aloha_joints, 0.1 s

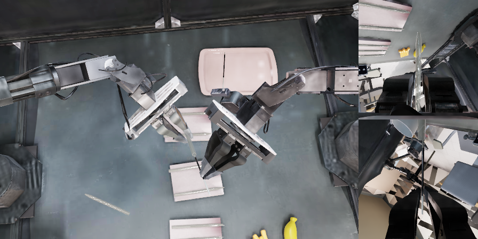R joints -9 -15 25 64 47 61, -73 -37 304, -54 72 -43, -46 -69 -56, 2. L joints 22 5 14 -57 54 -63, 23 -11 209, -51 -61 -60, 50 -78 38, 7. Camera -184 14 937, 32 -2 -95, -10 -100 -1
[0.386, 0.094, 0.251, -0.996, 0.944, -1.094, 0.12, -0.161, -0.255, 0.437, 1.123, 0.812, 1.070, 0.03]

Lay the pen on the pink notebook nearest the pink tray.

[0.386, 0.094, 0.251, -0.996, 0.944, -1.094, 0.00, -0.169, -0.256, 0.443, 1.128, 0.810, 1.062, 0.00]
